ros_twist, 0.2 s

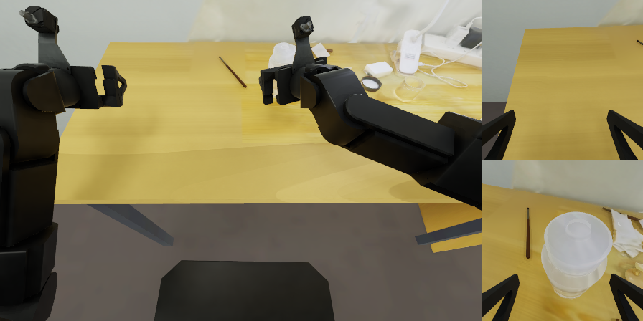R 630 -66 65, 82 29 -50, 34 -94 0, 96. L 563 310 95, 82 0 -58, 0 -100 0, 99. Base. Camera 221 24 386, 51 0 -86, 1 -100 1

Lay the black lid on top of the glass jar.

right_twist: {linear: {x: -0.102, y: -0.062, z: 0.048}, angular: {x: -0.04, y: 0.09, z: 0.03}}
right_gripper: {position: 0.098}
left_twist: {linear: {x: 0.000, y: 0.000, z: 0.000}, angular: {x: 0.00, y: 0.00, z: 0.00}}
left_gripper: {position: 0.099}
cmd_vel: {linear: {x: 0.000, y: 0.000}, angular: {z: 0.00}}
